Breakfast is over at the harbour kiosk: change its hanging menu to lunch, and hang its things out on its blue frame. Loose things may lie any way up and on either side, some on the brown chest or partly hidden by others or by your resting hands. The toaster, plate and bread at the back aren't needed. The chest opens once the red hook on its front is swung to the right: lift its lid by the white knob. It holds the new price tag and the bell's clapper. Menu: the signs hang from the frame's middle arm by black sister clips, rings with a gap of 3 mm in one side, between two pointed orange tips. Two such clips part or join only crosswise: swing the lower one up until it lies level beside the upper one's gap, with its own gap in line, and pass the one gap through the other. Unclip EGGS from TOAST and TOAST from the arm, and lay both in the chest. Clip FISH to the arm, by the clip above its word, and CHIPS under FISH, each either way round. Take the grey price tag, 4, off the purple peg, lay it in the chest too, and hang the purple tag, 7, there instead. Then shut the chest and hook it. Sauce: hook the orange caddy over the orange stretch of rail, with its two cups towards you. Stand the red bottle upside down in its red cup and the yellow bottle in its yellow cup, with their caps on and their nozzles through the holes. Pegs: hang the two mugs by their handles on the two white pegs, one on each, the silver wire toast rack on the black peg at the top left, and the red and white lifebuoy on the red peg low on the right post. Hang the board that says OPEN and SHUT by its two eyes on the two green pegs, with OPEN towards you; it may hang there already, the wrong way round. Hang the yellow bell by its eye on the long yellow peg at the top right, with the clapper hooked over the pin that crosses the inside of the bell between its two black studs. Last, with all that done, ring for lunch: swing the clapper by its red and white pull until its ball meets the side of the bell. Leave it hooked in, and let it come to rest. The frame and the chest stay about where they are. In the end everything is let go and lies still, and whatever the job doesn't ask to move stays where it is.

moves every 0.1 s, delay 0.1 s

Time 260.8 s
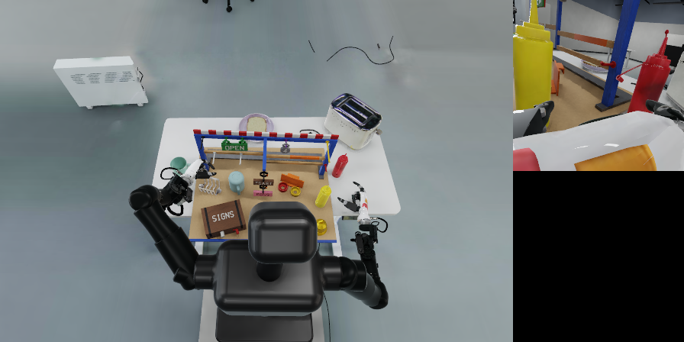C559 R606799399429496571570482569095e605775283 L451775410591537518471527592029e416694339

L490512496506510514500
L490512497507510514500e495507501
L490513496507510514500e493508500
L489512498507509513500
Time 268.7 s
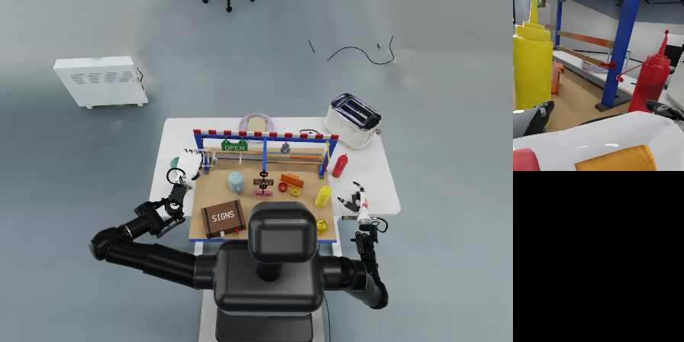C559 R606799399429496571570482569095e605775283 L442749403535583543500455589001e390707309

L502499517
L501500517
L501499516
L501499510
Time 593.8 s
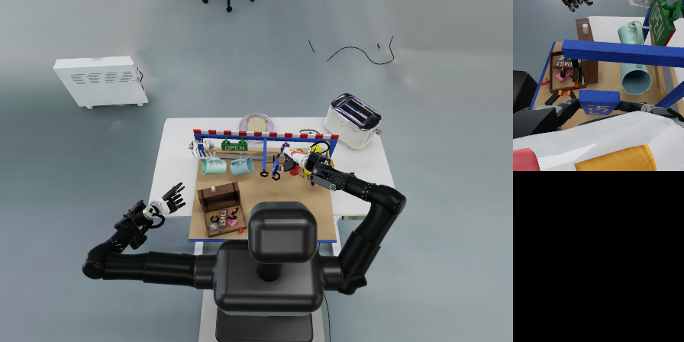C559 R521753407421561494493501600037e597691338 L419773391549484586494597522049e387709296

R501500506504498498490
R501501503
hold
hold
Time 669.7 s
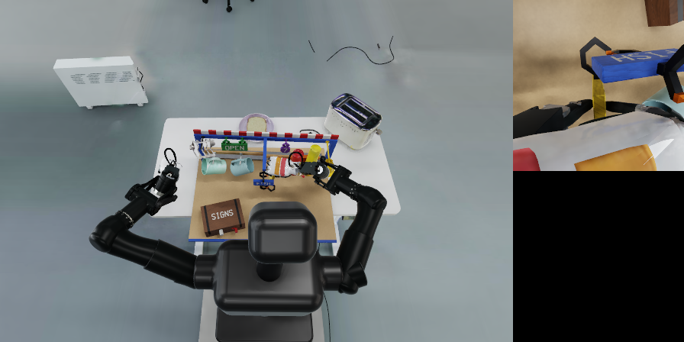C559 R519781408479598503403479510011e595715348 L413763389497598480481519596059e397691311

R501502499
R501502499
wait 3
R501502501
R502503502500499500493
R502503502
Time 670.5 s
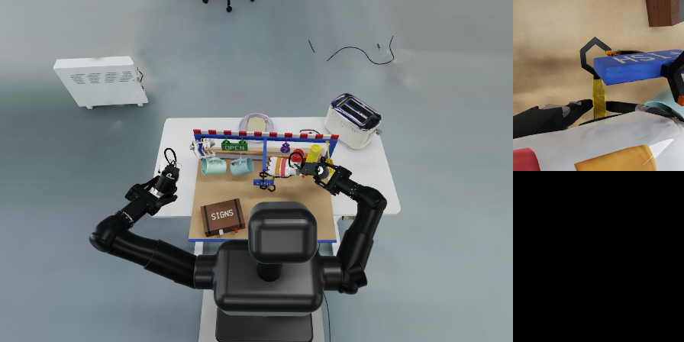C559 R519782408479598503403479510011e595716348 L413763389497598480481519596059e397691311

hold
hold
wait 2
R497500500
R495500500
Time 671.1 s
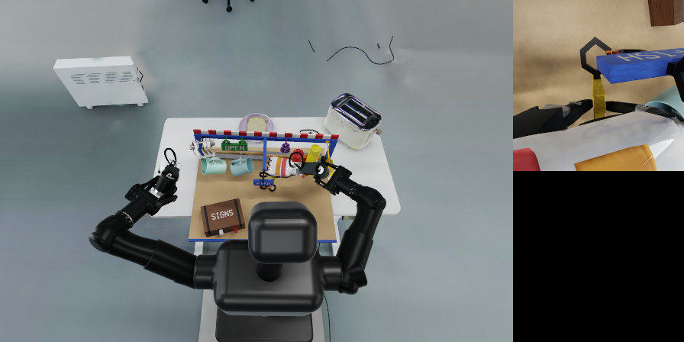C559 R519782408479598503403479509011e595716348 L413763389497598480481519596059e397691311

R494500501
R494499501
R494499501
R494498501
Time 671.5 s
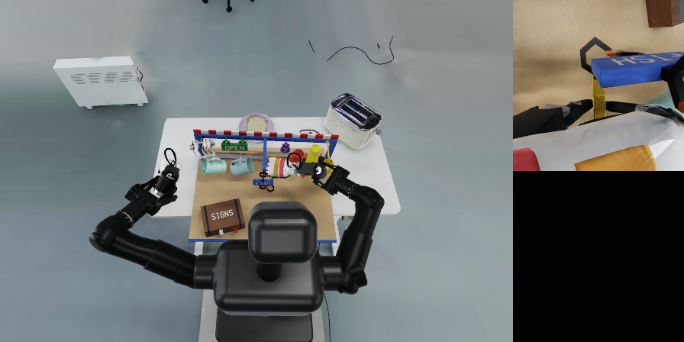C559 R517783408479598502403479509011e594717349 L413763389497598480481519596059e397691311

R493498501
R493498502
R496498502
R499498502
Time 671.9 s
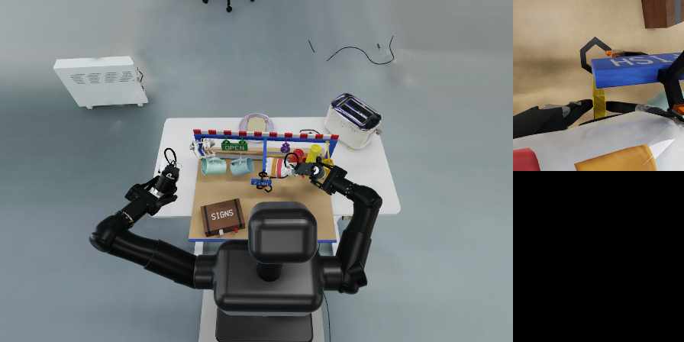C559 R515783408479598502403479509011e592717350 L413763389497598480481519596059e397691311

R499498502
R499498501
R499498501
R499498501
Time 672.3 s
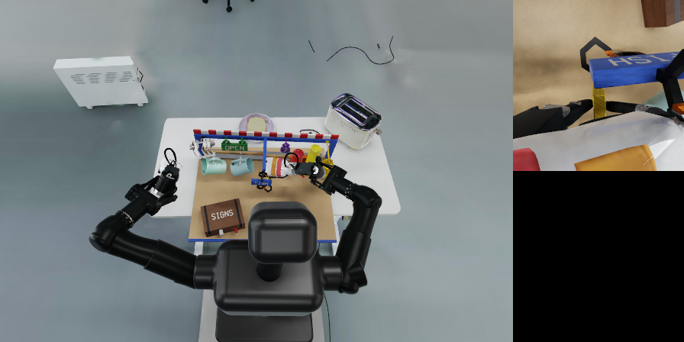C559 R515783408479598502403479509011e592717350 L413763389497598480481519596060e397691311

R500498500
hold
hold
hold
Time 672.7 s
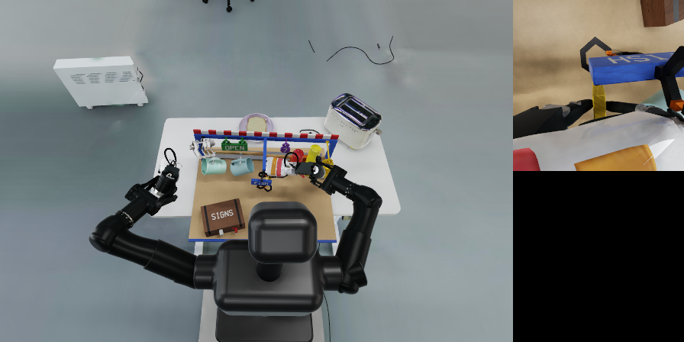C559 R515783408479598503403479509011e592716350 L413763389497598480481519596060e397691311

hold
R500498500
R500496500
R500498500
hold
R500502499
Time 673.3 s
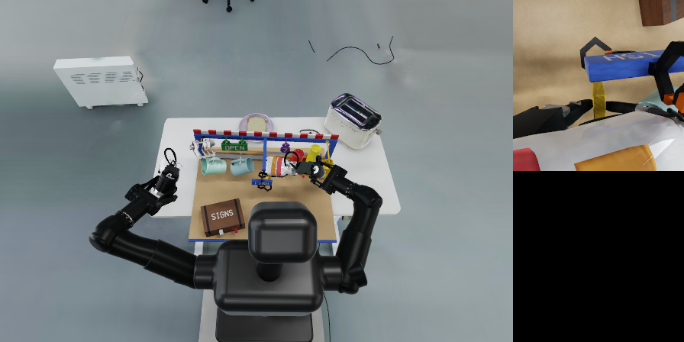C559 R515782408479598503403479510011e592716350 L413763389497598480481519596060e397691311

R500503499
R500503500
R500503500
R500501500
hold
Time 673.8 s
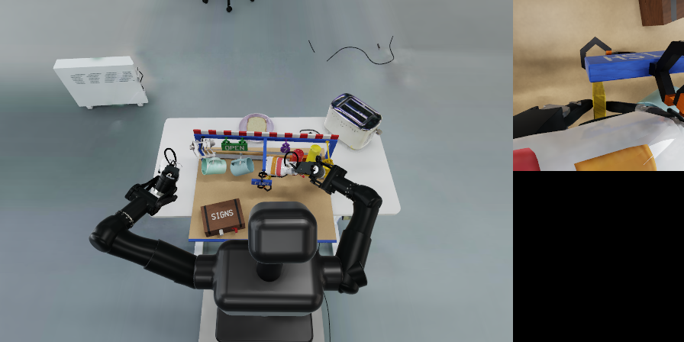C559 R515782408479598503403479509011e592716350 L413763389497598480481519596060e397691311

R500500499
R500499499
R500498499
R500498499
R500498500
R500497500
R500497500
R500497500
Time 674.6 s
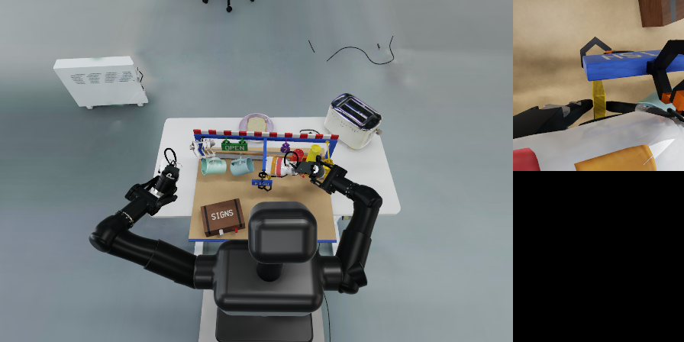C559 R515781408479598503403479509011e592716350 L413763389497598480481519596060e397691311

R500499500
R500500500
R500501500
R500502500
hold
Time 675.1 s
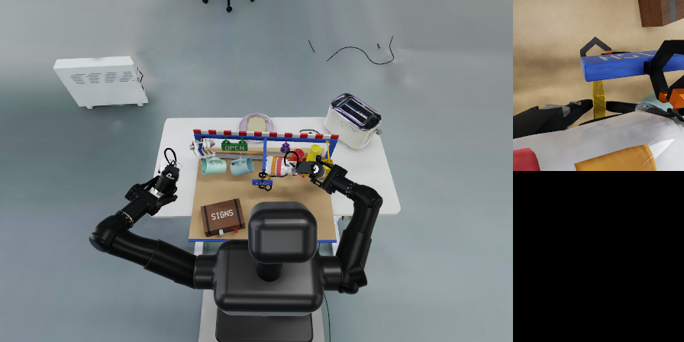C559 R515781408479598503403479509011e592716350 L413763389497598480481519596060e397691311

hold
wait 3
R500503500
R500505499
R501506499
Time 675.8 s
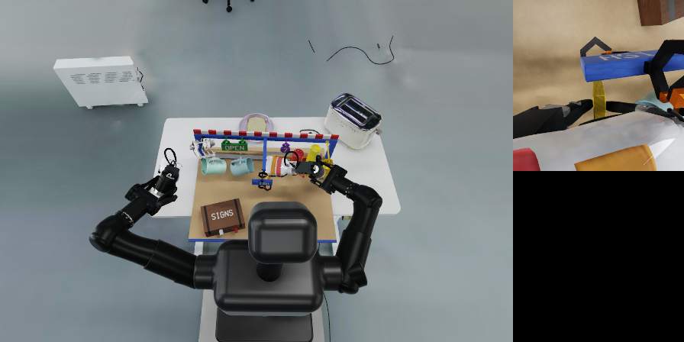C559 R515782408479598503403479509011e592716350 L413763389497598480481519596060e397691311

R501504499
R501504499
R501504499
R501504499
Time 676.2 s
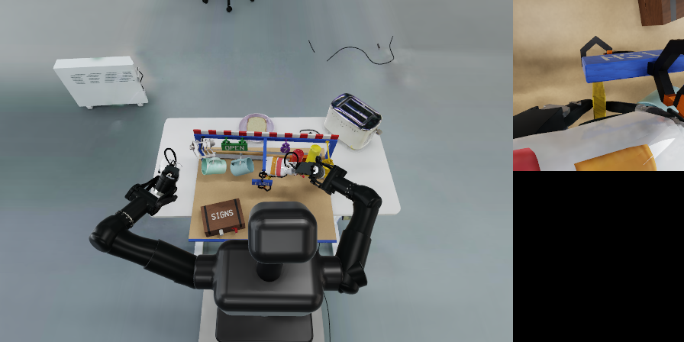C559 R514782408478598503403478509011e592717350 L413763389497598480481519596060e397691311

R501505499
R501505499
R501504499
R502503499
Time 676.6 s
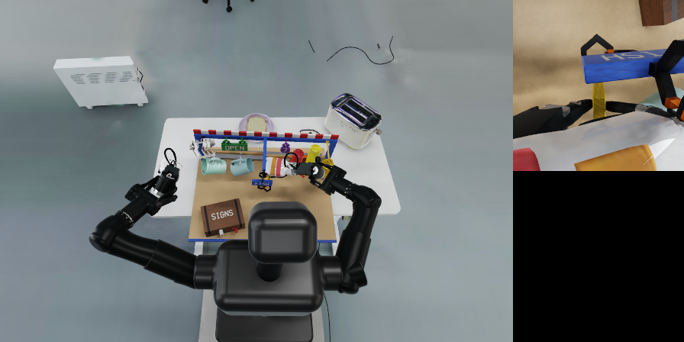C559 R514783408478598503403478509011e592717350 L413763389497598480481519596060e397691311

R502501499
R501500499
R501499499
hold
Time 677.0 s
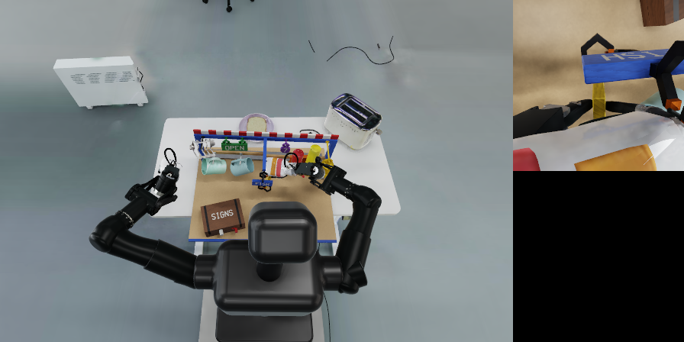C559 R515783408479598503403479509011e592717350 L413763389497598480481519596060e397691311

R500498500
R500497500
R500496500
R500496500
R499495500
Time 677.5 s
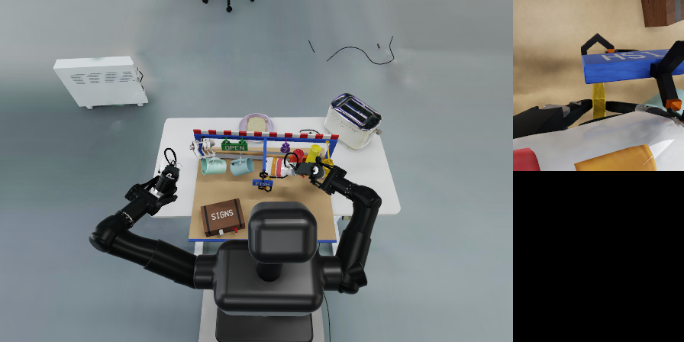C559 R515783408480598502403479509011e592717350 L413763389497598480481519596060e397691311

R499494500
R499494501
R499494501
R498494501
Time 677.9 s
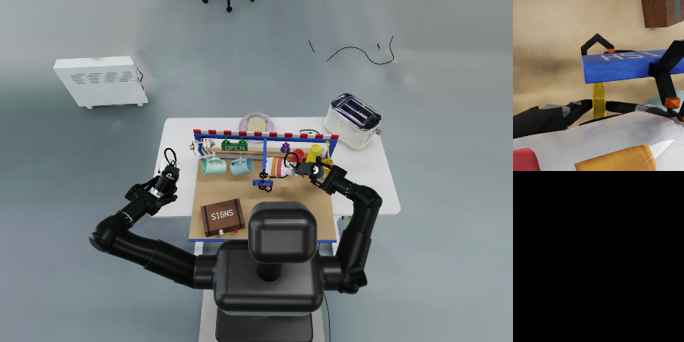C559 R515783408480598502402480509011e592716350 L413763389497598480481519596060e397691311

R498494501
R498494501
R499496501
R499498501
R499499501
R499500501
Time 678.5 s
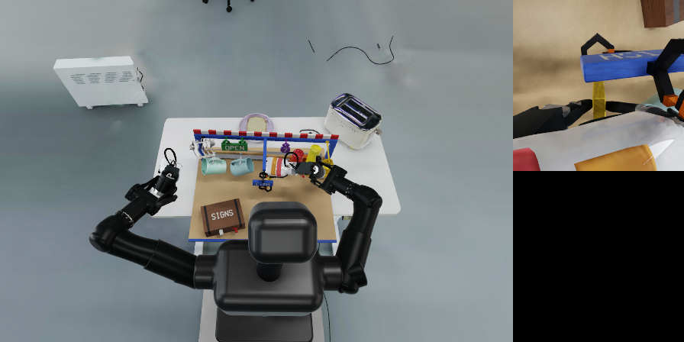C559 R515783408480598502403480509011e592716350 L413763389497598480481519596060e397691311

hold
R499498502
R499498502
R499498501
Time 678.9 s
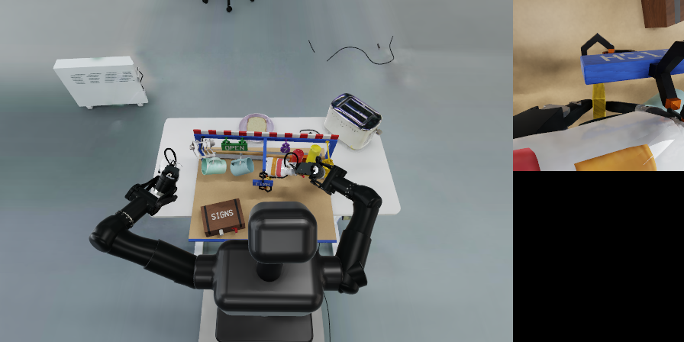C559 R515783408480598502403480509011e592717350 L413763389497598480481519596060e397691311

R499498501
hold
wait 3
R499499499505502501493
R498498499510505501493
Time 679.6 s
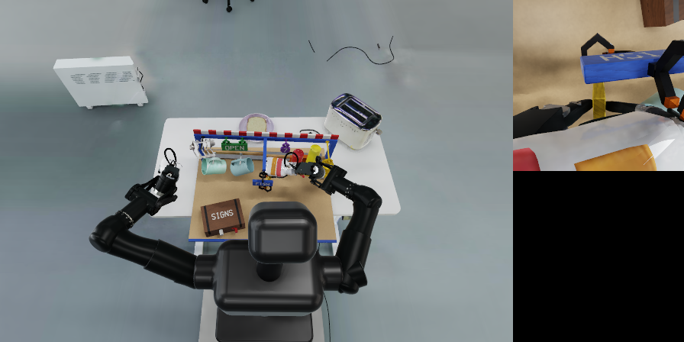C559 R515783408479598504403479510011e593717349 L413763389497598480481519596060e397691311

R500502495506509504493
R503503495501512509493
R507508495497513511493
R506508495496513512493
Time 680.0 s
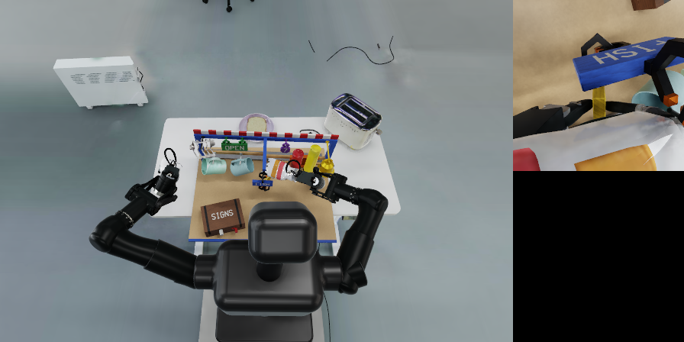C559 R515783408472595515408469522011e597718347 L413763389497598480481519596060e397691311

R505508495495513512493
R505509495495513513493
R505509495494513513493
R506510494493512513493
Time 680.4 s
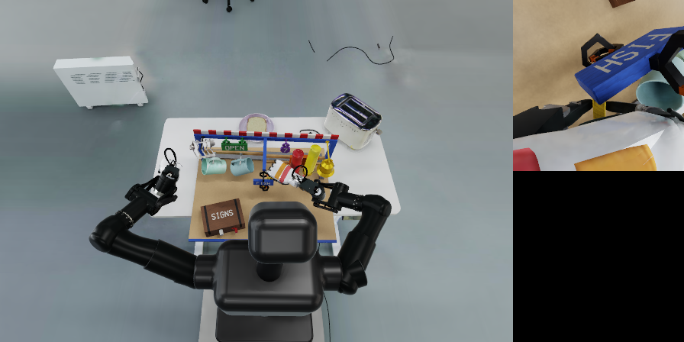C559 R517786407456588516423454544011e602725345 L413763389497598480481519596060e397691311

R505509494493512513493
R504511494492512513493
R502511494492511513493e508526490
R502511494492510513493e507528489
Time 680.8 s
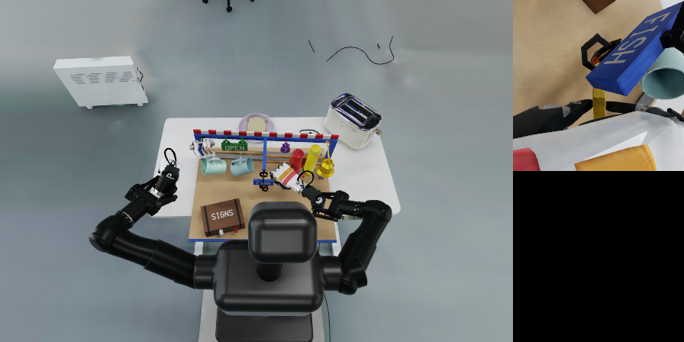C559 R519788406444581516440446559011e604731343 L413763389497598480481519596060e397691311

R502512493491510513493
R501512494490510514493
R499511494490508514493
R499511494490508513493e503528486
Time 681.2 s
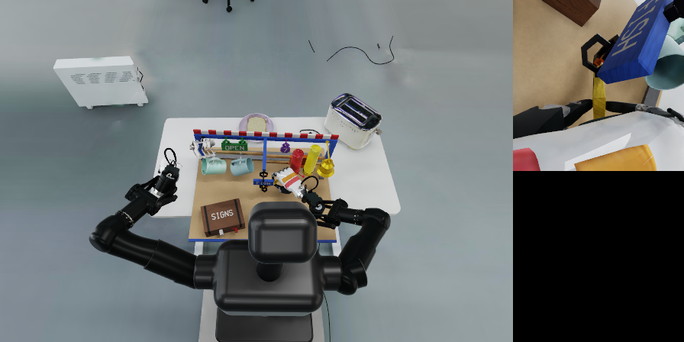C559 R519792404431571515460445574011e606741339 L413763389497598480481519596060e397691311

R498510495490508513493e503530483
R498512493489508514493
R497511493488506514493
R497510495489506514493
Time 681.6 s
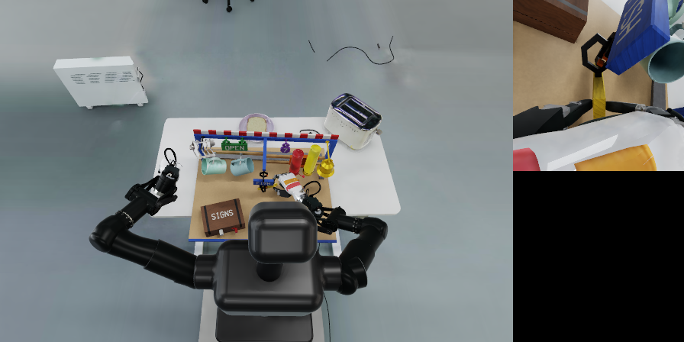C559 R519796402418556513482453587011e606752333 L413763389497598480481519596060e397691311

R497508496489506514493e498525483
R495509494488505514493e497527481
R496510494487504515493
R495509494488503514493
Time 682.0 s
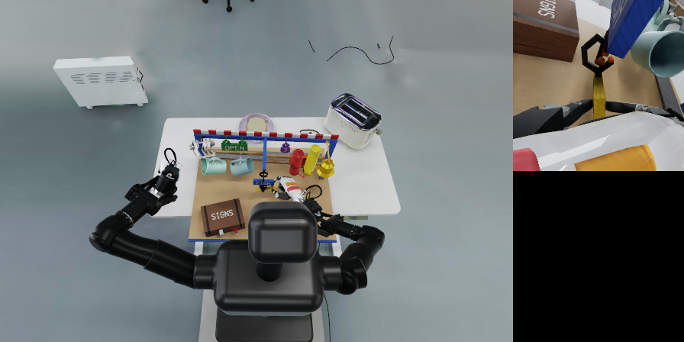C559 R517799401409540512497467594011e605759328 L413763389497598480481519596060e397691311

R495509495488503514493
R493508495488502513493e494517487
R496506496493501508493e495513489
R497505497495501507493
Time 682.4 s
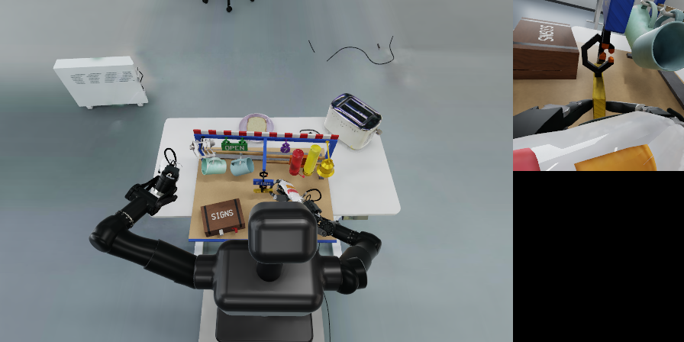C559 R515801399404526510505481598011e603765324 L413763389497598480481519596060e397691311

R496506497493500508493
R495506496492500509493
R497504498495500505493
R497504498496499505493
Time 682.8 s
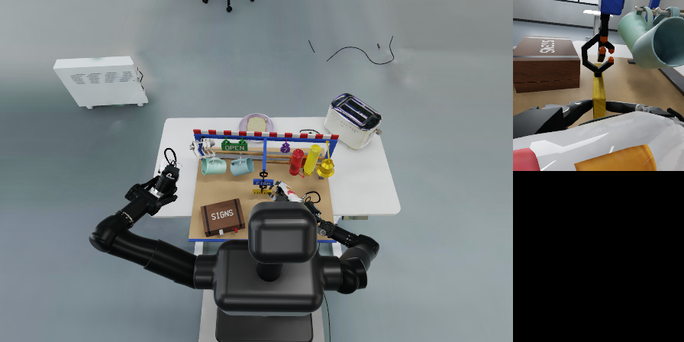C559 R514803399402517509507490599011e602767323 L413763389497598480481519596060e397691311

R496504497494499507493
R498504498496500504493
R499502499
hold
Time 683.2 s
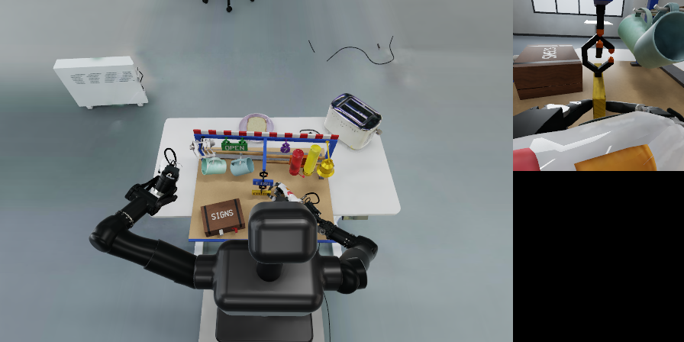C559 R513804398401512507507496600011e601768322 L413763389497598480481519596060e397691311

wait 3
R500500499500500500530
R500500499500500500530
R499500499500500500517
R499499500500500500505
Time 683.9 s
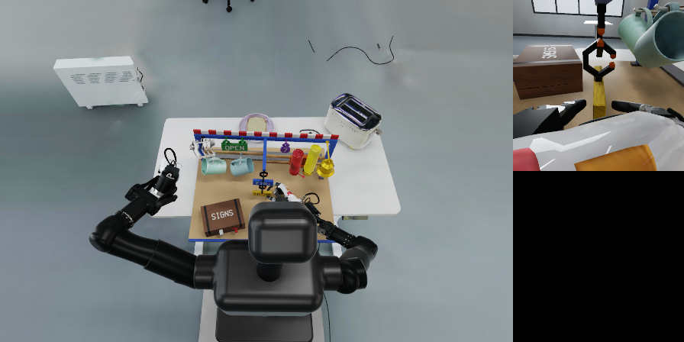C559 R513804398401511508507496600029e601769322 L413763389497598480481519596060e397691311

hold
hold
hold
hold
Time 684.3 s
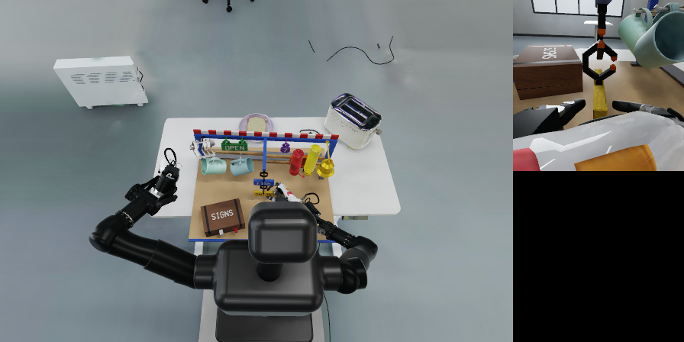C559 R513804398401511508507496600029e601769322 L413763389497598480481519596060e397691311

hold
hold
hold
R513498499500500500505
R526497498500500500505
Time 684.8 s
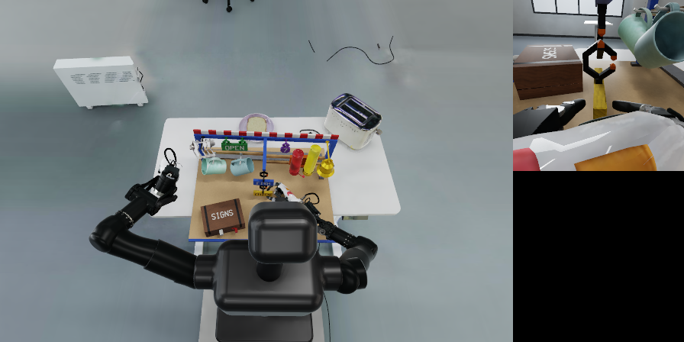C559 R514803398401511507507496600030e603768320 L413763389497598480481519596060e397691311

R535495495501504501500
R535491491501507502500
R522495493500505501500
R522494495501508502500
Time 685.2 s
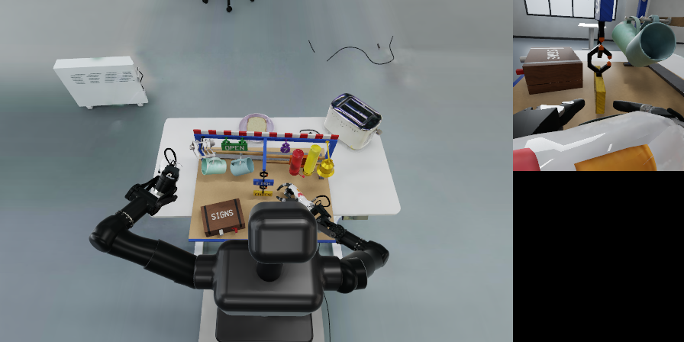C559 R526801396401510513513495599031e610765314 L413763389497598480481519596060e397691311

R529490494501512504500
R530492492500511504500
R530492494501511504500
R533490496501513504500e506503470
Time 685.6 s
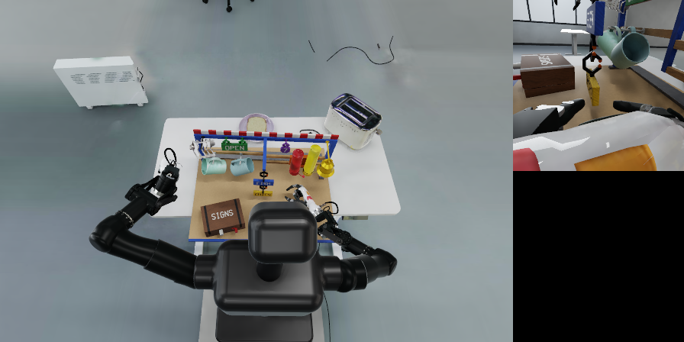C559 R538796394405503530529494595031e614764306 L413763389497598480481519596060e397691311

R532491497500512503500e503504470
R532490498501511504500
R533488500501512504500
R534487501501512504500
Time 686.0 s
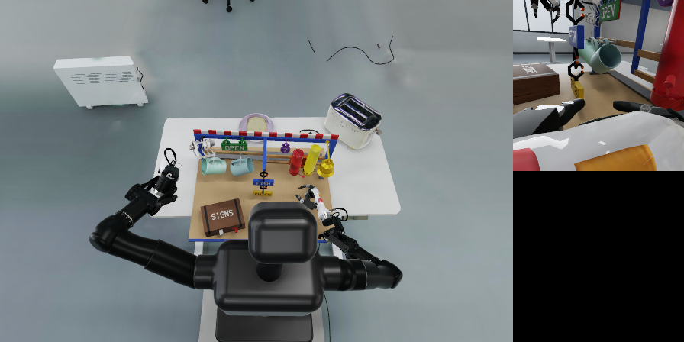C559 R551791394411498546546495589031e616765296 L413763389497598480481519596060e397691311

R532486503501511504500e497504477
R532485504502511504500e493508477
R532485505502512505500
R520492503501507503500
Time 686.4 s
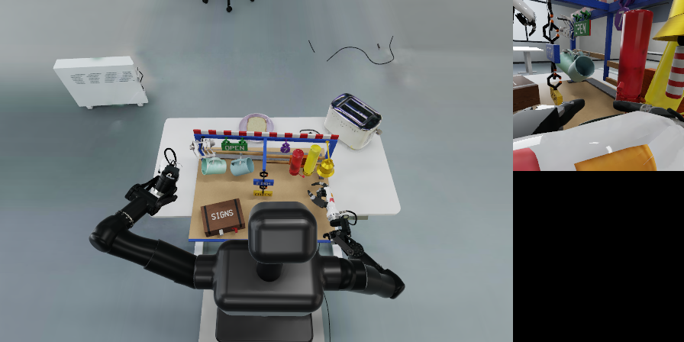C559 R564784396420491559560496580031e615766290 L413763389497598480481519596060e397691311

R516493505501505503500
R518492507501506503500e489512490
R519492508501507503500e485515490
R516495506500507503500
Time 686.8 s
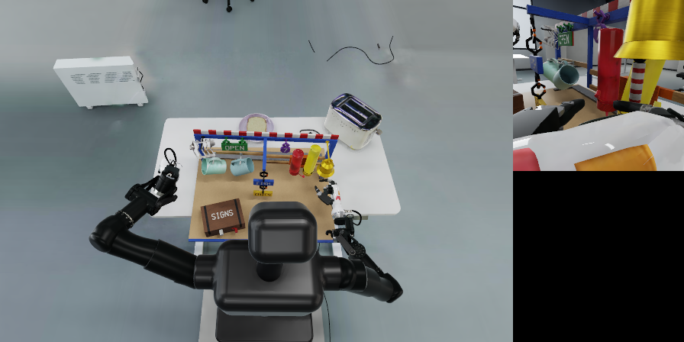C559 R571780399426486565566498575031e614768287 L413763389497598480481519596060e397691311

R510497503500504502500
R508497503500503501500
R508497504501503501500e488511496
R507497505501502502500e485513495
